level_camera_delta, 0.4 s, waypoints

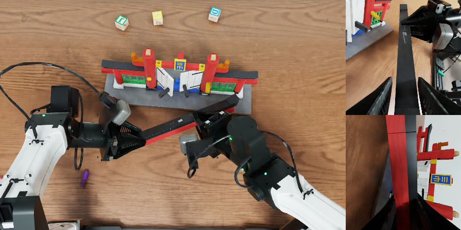R 72 745 256, -56 49 67, -19 -86 47, 24. L -70 740 207, 90 42 8, 31 -50 -81, 40. Camera 885, 1 94 33, 100 -1 0

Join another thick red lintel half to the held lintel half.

R501498502501501500487 L483496496498500501501
